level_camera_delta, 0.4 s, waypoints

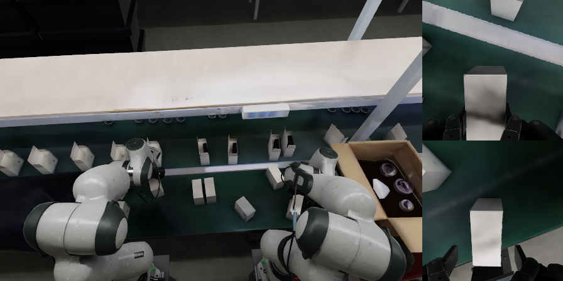R 401 1146 417, -6 99 -16, 93 0 -36, 77. L -302 1145 514, 0 100 0, 94 0 35, 48. Camera 1272, -1 83 55, 100 2 0

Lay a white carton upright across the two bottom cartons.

R498525497500501500499 L527478501500537500499
